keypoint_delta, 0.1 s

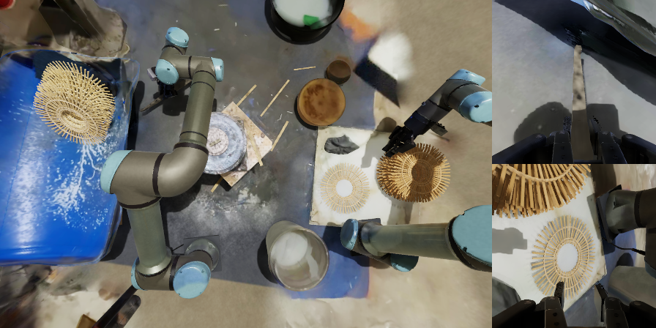R 615 777 93, -29 70 -65, -28 -71 -64, 36. L -346 936 376, -46 83 -32, -57 0 82, 23. Camera 928, 5 100 5, 100 -5 0

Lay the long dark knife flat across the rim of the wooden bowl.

R500500500 L513499504513501487485501524
